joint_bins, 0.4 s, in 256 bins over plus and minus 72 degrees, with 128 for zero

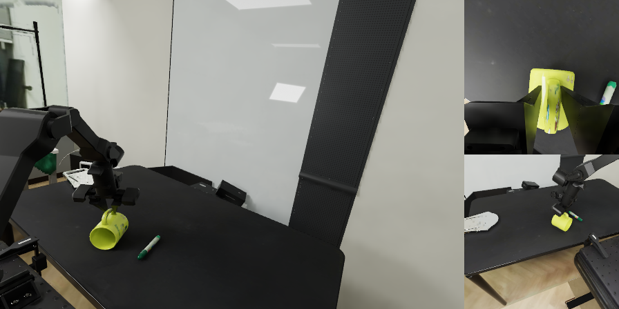R joints 33 132 93 -33 0 0, 416 273 110, 26 17 -95, 55 -83 0, 24. Camera -19 -372 553, 86 43 -27, 48 -87 13

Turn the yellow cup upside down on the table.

128 143 158 98 128 128 73
